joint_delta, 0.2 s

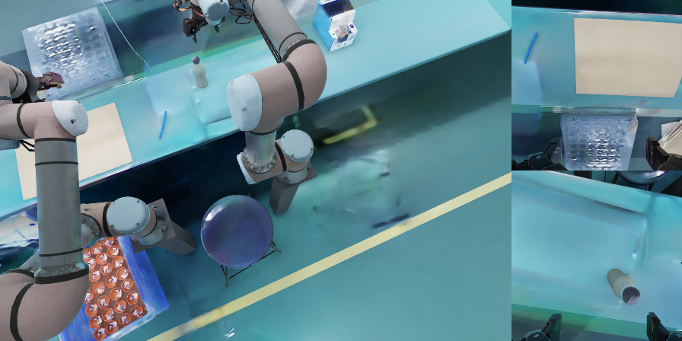R joints 88 -90 99 -102 -87 -9, 509 -166 1023, 6 6 -100, -15 99 5, 88. L joints 72 -126 111 -102 -81 -15, 375 360 1177, 48 1 -87, 0 100 1, 88. Camera -340 4 1962, 30 -13 -95, -40 -92 0

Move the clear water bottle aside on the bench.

R586574477487468565500
